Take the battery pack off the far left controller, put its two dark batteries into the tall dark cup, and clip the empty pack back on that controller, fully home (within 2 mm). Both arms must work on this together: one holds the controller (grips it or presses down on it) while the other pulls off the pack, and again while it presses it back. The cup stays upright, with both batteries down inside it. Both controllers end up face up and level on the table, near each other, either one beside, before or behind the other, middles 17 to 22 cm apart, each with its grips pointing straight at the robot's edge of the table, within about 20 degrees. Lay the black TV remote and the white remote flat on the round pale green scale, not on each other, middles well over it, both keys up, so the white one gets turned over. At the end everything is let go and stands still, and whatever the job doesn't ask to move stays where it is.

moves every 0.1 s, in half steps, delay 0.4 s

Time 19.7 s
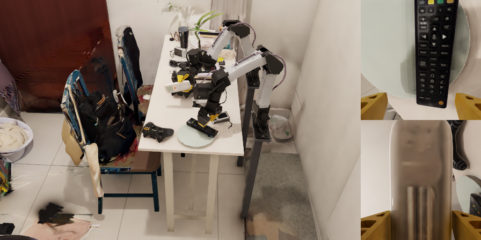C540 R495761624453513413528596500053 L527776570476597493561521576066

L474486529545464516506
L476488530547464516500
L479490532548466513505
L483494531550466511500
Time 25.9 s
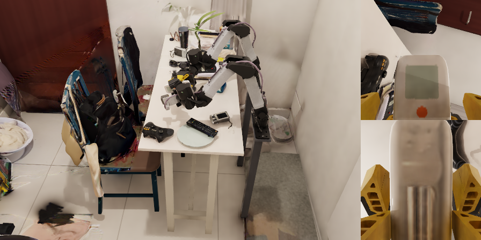C540 R495761624453513413528596500053 L485765625457516589471404503082

hold
hold
hold
L500500498500500500460
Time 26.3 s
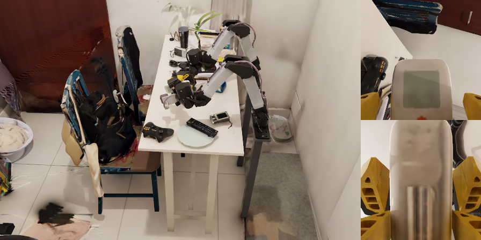C540 R495761624453513413528596500053 L484765627457516589471404503082

L500500498500500500460
L500500498500500500469
L500500498500500500477
L500500498500500500477
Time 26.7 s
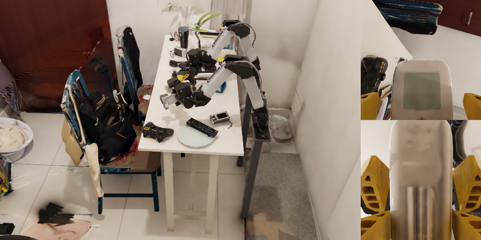C540 R495761624453513413528596500053 L484765627457516589471404503061

L500500498500500500477
hold
hold
hold
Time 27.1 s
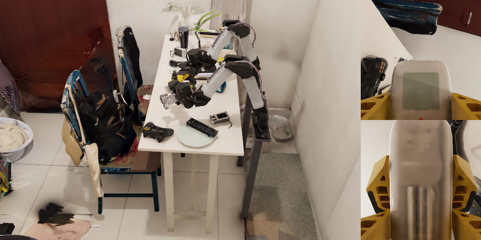C540 R495761624453513413528596500053 L484765627457516589471404503053

hold
R500500500500500500535
R500500500500500500535
R500500500500500498524
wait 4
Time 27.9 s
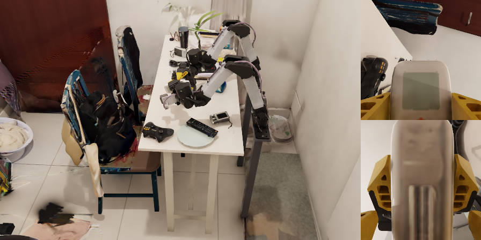C540 R495761624453513413528596500087 L484766627457516589471404503053

hold
R509496520 L503498477
R516492543 L505496454
R522494567507500496500 L508490430499502504490
R530512575517498492500 L511482417496502509490
R529526555517494492500 L512476440495504514490
R523534538528490496500 L517470451484504526490
R519544528539488491500 L522464454474504537490
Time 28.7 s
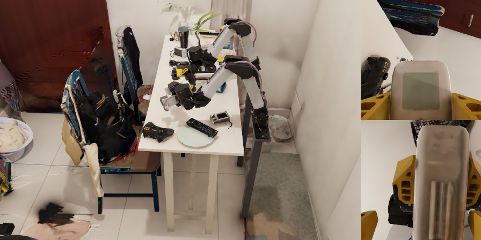C540 R495755630451512413527596498087 L484767621456518588467406503053

R509534529546488495500 L521460452464502548490
R495504530545486510500 L515456451458500555490
R489494531547486516500 L512464456453500554490
R485502534548486513500 L512472454450500551490
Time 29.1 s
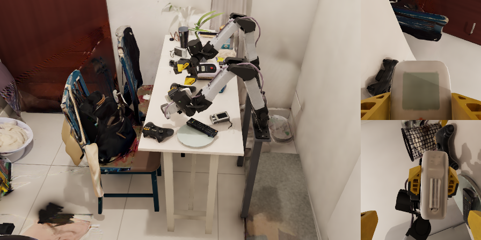C540 R499761638455530416540591512087 L486770611455524586464407507053

R484512537552488510500 L511478452448500549490
R480520538551488508500 L509478451446500548490
R478536538554488504500 L509478451445504546490
R477552540555488499500 L511482450444506542490
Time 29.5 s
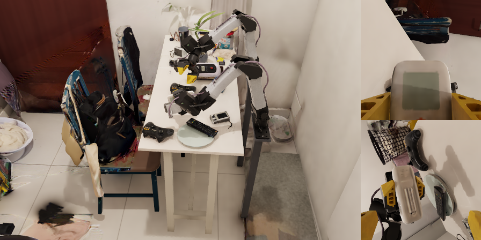C540 R500761643463551422543583535087 L489768604451531581481405525053

R477562542556490495500 L508484449444508540490
R479560542556490495500 L510484448444510540490
R481558540556490493500 L508484449443512538490
R483556539558488493500 L510484448443514536490
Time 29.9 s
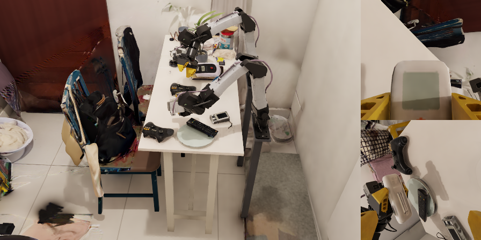C540 R499758648467569435540572557087 L492769597446542573494412546053

R483558539557488491500 L511486450442518532490
R486558536559486490500 L510488448443520530490
R489558533559486488505 L510490448443524528490
R489558533559486488505 L510490448444526525490
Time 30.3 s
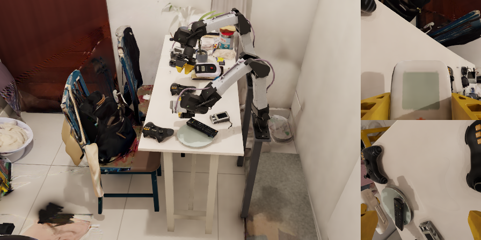C540 R498760655472584454541554574087 L494771590444552564507426566053

R490560535558488486500 L511494450444528524490
R490564535558488486500 L510500448446530523490
R490588527548490487500 L513506450449532518490
R492612520538490485500 L513508450452532515490
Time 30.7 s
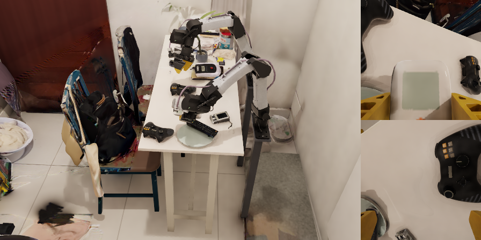C540 R496762661478595477539531587092 L497772583447563556520445581053

R501602512527492485500 L508508463463526511490
R510608508521492483500 L510516463465528508490
R513610503516494482500 L513520460464530504490
R516596500514494482500 L514522454460534505490
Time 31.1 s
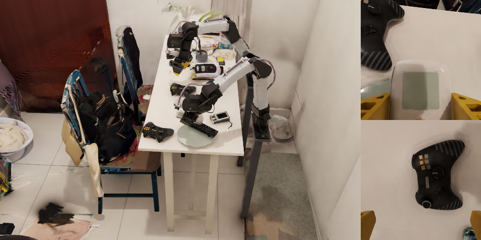C540 R494767665481598496538511592092 L499772576449572548535467588053

R518580500512494483500 L513522450458536504490
R518566498512494483500 L514536456460536503490
R518562498511494485500 L513550458464532504490
R518560496511494485500 L512560471476522502490
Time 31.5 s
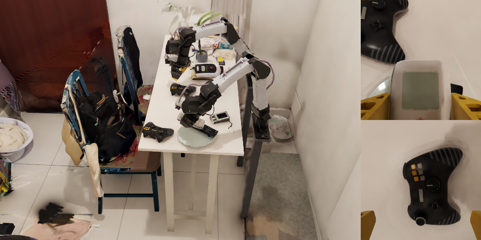C540 R493775667482598500537506593092 L501775571455579542548482586053

R518560498511494485500 L510560483486514501490
R516552498509494486500 L518560496495508495490
R510534500506496490500 L521558501501504494490
R504512501 L519550502
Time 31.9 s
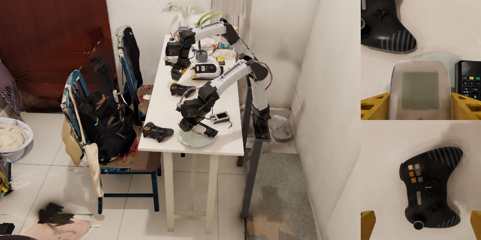C540 R493777667483599502537505593092 L501780565458584534562499579053

L519544502
L519540504
L517536504
L519536504503498495490
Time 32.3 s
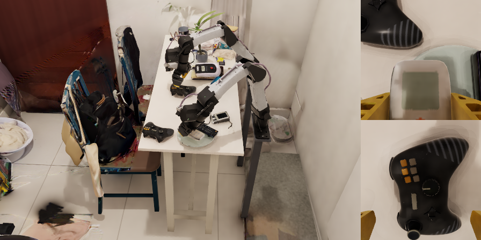C540 R495784666489599505535499594092 L501786564459585533564502577053

L517538504503498495490
L520536506503498493490
L520530506503498493490
L520524506503498493490
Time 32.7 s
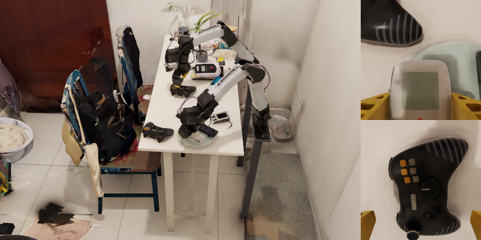C540 R495784666489599505535499594092 L500789564458585532564502576053

L517522504503498495490
L517522504503500495490
L518522506505500495490
L515516505503500495490
